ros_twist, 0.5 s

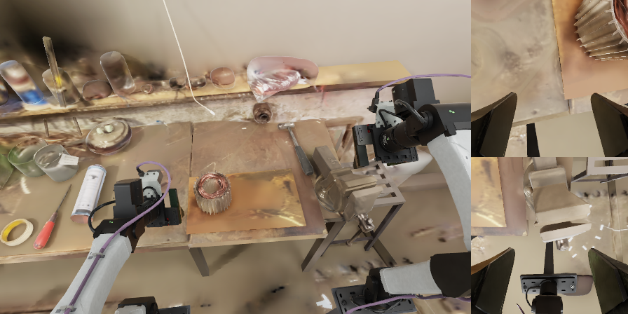R 279 -326 269, 48 -2 -88, -3 -100 0, 86. L 282 259 102, 66 -26 -70, -17 -97 19, 86. Camera -94 65 807, 63 -4 -78, -10 -99 -3

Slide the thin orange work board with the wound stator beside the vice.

right_twist: {linear: {x: 0.000, y: 0.000, z: 0.000}, angular: {x: 0.00, y: 0.00, z: 0.00}}
right_gripper: {position: 0.087}
left_twist: {linear: {x: -0.038, y: 0.123, z: 0.110}, angular: {x: 0.36, y: 0.13, z: 0.17}}
left_gripper: {position: 0.087}
